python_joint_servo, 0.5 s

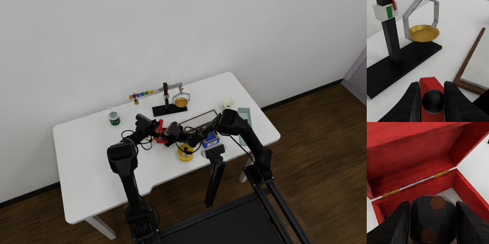R joints 48 129 -62 21 -34 -13, 392 47 37, 72 47 -51, 55 -84 0, 33. L joints -7 113 -53 63 -53 -31, 417 80 142, 51 -80 -30, -84 -54 0, 17. Camera -316 243 1181, 53 -23 -81, -40 -92 0
right.servo_j([0.841, 2.249, -1.077, 0.371, -0.589, -0.227])
right.gripper.move(0.033)
left.servo_j([-0.124, 1.966, -0.932, 1.097, -0.920, -0.542])
left.gripper.move(0.017)

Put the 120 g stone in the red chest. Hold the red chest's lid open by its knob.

right.servo_j([0.833, 2.260, -1.081, 0.370, -0.608, -0.230])
right.gripper.move(0.048)
left.gripper.move(0.012)
